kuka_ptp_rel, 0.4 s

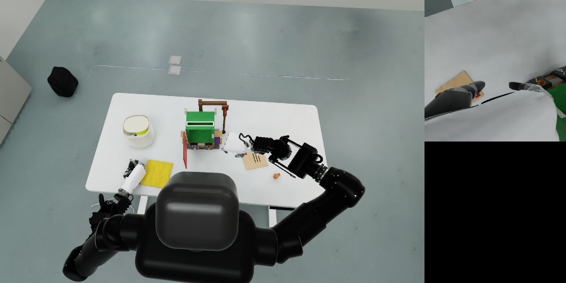R joints 89 -51 1 103 -111 17 21, 371 -109 129, -6 11 -99, 35 93 8, 34, tips -25 133 202, -32 183 214, -39 127 163, -60 130 156, -82 134 150. L joints 24 23 -82 -90 -127 18 15, 359 364 -18, 69 46 -56, 56 -83 0, 33, tips 28 112 189, 30 181 200, 37 127 148, 58 132 141, 79 136 135. Camera -81 -48 1099, 47 2 -88, 4 -100 -1

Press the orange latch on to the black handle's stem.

R: PTP_REL {A1 -1.93, A2 -3.32, A3 -0.88, A4 0.29, A5 0.42, A6 -1.09, A7 0.19}
R: GRIP(40.0)
L: PTP_REL {A1 0.21, A2 -0.02, A3 -0.33, A4 -0.40, A5 -0.06, A6 0.08, A7 -0.32}
L: GRIP(16.1)
